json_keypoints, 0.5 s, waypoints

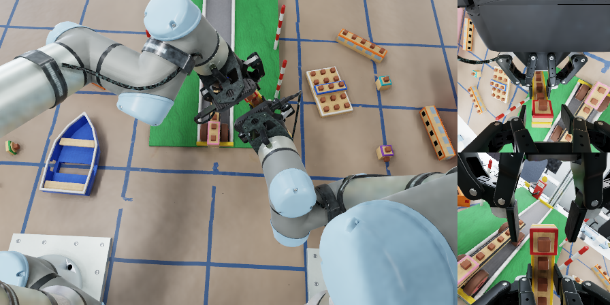R 429 -104 181, 87 17 -47, 40 -80 45, 32. L 424 -70 239, 18 -41 -90, -40 80 -44, 55. Camera -4 -44 900, 39 1 -92, 5 -100 1
{"right": {"points": [324.6, -124.4, 237.5, 418.3, -83.5, 169.6, 438.9, -124.7, 192.9]}, "left": {"points": [402.8, -21.0, 346.6, 408.8, -40.0, 222.5, 439.0, -100.0, 255.7]}}

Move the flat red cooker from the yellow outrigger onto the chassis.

{"right": {"points": [320.6, -122.9, 237.5, 420.1, -94.5, 176.0, 428.3, -110.4, 185.0]}, "left": {"points": [389.2, 9.2, 409.7, 394.5, -9.5, 285.5, 425.6, -69.4, 318.6]}}
